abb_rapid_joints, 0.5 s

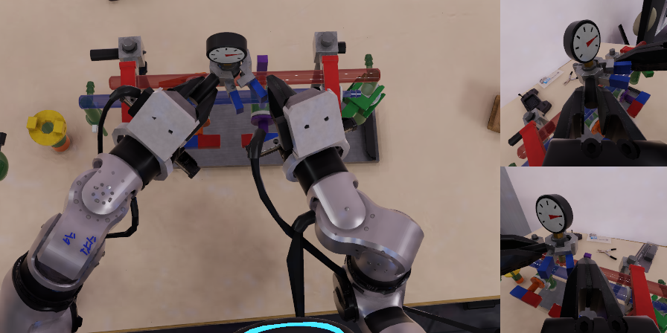R joints -63 1 -8 -33 48 91 -40, 369 -15 254, 93 34 -16, 35 -94 -2, 0. L joints -63 48 -5 -23 -52 67 -9, 366 60 257, 74 -61 -26, -67 -70 -26, 15. Camera 82 29 927, 28 -2 -96, -6 -100 0
T_ROB_R: MoveAbsJ [-63.1,0.8,-8.3,-33.2,48.1,91.4,-40.0], vmax, fine, tool0;
T_ROB_R: g_MoveTo 0.0;
T_ROB_L: MoveAbsJ [-62.8,48.3,-5.2,-23.4,-51.7,67.0,-9.2], vmax, fine, tool0;
T_ROB_L: g_MoveTo 14.9;

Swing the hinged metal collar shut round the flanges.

T_ROB_R: MoveAbsJ [-57.4,6.6,-1.2,-42.1,52.3,90.2,-56.8], vmax, fine, tool0;
T_ROB_L: MoveAbsJ [-62.8,48.2,-5.3,-23.4,-51.6,67.0,-9.3], vmax, fine, tool0;
T_ROB_L: g_MoveTo 0.0;
